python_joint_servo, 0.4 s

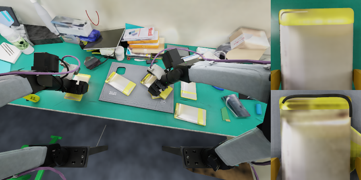R joints 25 105 62 -26 -10 -23, 345 -116 31, 25 31 -92, 77 -64 -1, 93. L joints 1 84 45 -28 4 10, 316 302 60, 40 -8 -91, -18 -98 0, 84. Camera 58 1 552, 43 0 -90, 1 -100 0
right.servo_j([0.440, 1.837, 1.086, -0.448, -0.178, -0.404])
right.gripper.move(0.093)
left.servo_j([0.013, 1.462, 0.793, -0.486, 0.078, 0.180])
left.gripper.move(0.084)

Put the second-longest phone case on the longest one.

right.servo_j([0.437, 1.739, 1.085, -0.460, -0.174, -0.396])
right.gripper.move(0.072)
left.gripper.move(0.072)
